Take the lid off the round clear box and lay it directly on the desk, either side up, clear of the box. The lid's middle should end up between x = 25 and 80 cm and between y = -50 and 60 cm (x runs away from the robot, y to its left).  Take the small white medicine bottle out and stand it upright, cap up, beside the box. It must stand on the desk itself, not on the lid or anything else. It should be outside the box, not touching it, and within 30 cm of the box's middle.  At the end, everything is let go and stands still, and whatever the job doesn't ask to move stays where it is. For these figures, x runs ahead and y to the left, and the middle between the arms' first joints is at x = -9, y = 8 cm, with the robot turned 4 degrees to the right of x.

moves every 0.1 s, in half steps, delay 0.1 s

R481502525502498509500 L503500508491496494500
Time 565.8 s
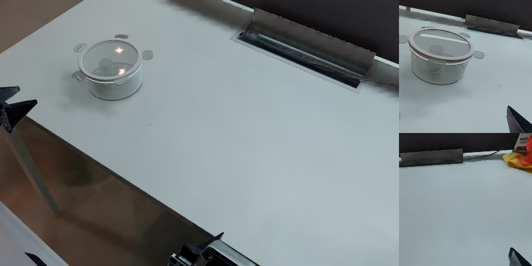C550 R516654322555518581581512443088 L406653409573518565568473432088

R464502548505498519500 L508500514484494489500
R461494558510500523500 L509492518483492485500
R465482557515504523500 L509486521484490482500
R462480559517504525500 L510484520484490482500
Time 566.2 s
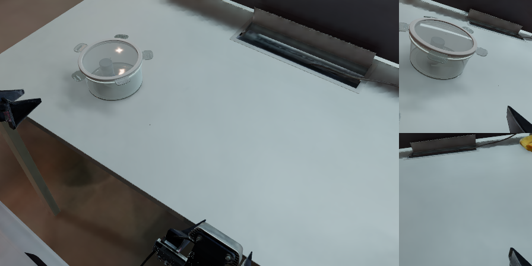C550 R508657331549526583582520446088 L407656411572523565568462438088

R462480559515502526500 L511482522484490482500
R463482561515502526494 L511482522483490481500
R460486563513502527494 L510484523483490481500
R457488563513500527500 L510484520484490482500
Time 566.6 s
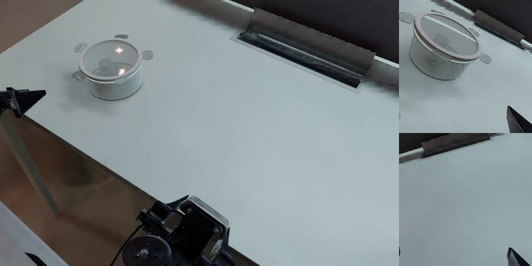C550 R499657342544530585578535447084 L409656414570526566568448449088

R459488562513500527500 L510486520482490483494
R457490563513500527500 L509488521482490483494
R457492563511500527500 L509490521482490483500
R457492563511500527500 L509490521481490482492
